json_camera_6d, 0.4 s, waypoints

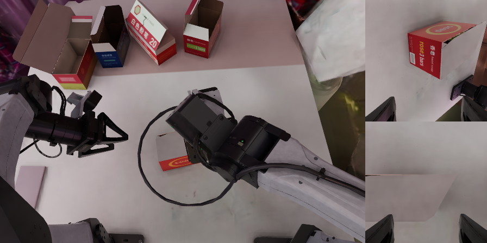R 53 30 601, -6 -9 99, 97 -23 4, 60. L -154 45 628, 74 24 63, 67 -39 -63, 59. Camera 722, -6 -43 -90
{"right": {"position": [0.053, 0.030, 0.601], "rotation": [-0.226, -0.968, -0.105, 0.972, -0.231, 0.037], "gripper": 0.060}, "left": {"position": [-0.154, 0.045, 0.628], "rotation": [-0.098, -0.888, 0.448, 0.668, -0.393, -0.633], "gripper": 0.059}}

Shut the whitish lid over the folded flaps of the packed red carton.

{"done": true}
